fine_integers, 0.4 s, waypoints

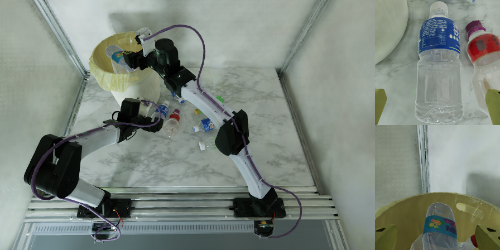R 507 180 364, 65 76 0, 76 -65 -1, 71. L 374 147 88, 63 -34 -70, -40 -91 9, 91. Camera -110 -9 851, 51 -1 -86, -1 -100 1
50739,17986,36437,-17018,-7807,-17040,7062,37352,14733,8824,26470,-5079,10823,9120

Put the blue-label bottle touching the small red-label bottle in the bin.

47723,10309,37503,-20579,-4074,-14113,9297,37998,14926,3274,26617,-4736,10864,9286
